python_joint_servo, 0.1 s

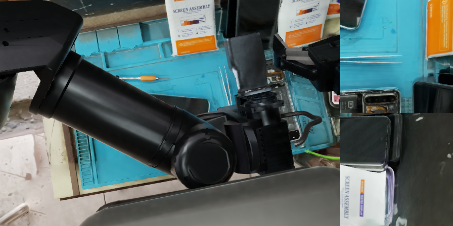R joints 23 -9 -11 -160 -23 83 -5, 354 -236 139, 79 10 -60, 12 -99 -1, 107. L joints -75 1 -117 -115 144 -35 81, 251 -114 45, 29 0 -96, 0 -100 0, 24. Camera 154 15 761, 16 -3 -99, -18 -98 0
right.servo_j([0.400, -0.165, -0.185, -2.791, -0.410, 1.444, -0.093])
right.gripper.move(0.107)
left.servo_j([-1.306, 0.011, -2.041, -2.005, 2.505, -0.604, 1.421])
left.gripper.move(0.024)

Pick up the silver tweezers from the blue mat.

left.servo_j([-1.285, 0.010, -2.043, -1.986, 2.487, -0.597, 1.421])
left.gripper.move(0.023)
